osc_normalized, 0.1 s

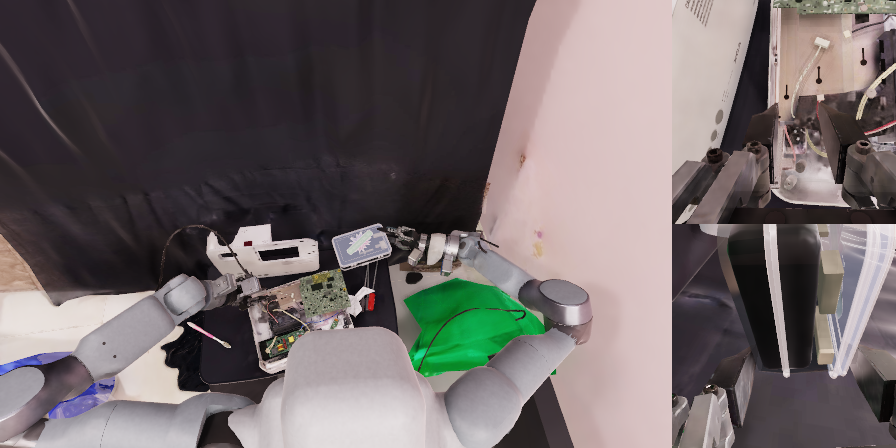R 553 -151 154, 33 94 -7, -2 8 100, 58. L 385 222 125, 28 -51 -82, -95 -29 -14, 26. Camera -2 15 1212, 49 -2 -87, -6 -100 -1

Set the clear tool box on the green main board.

[-0.141, 0.021, -0.010, 0.046, 0.008, -0.017, 0.21, -0.038, 0.166, -0.044, 0.084, -0.008, -0.114, 0.51]
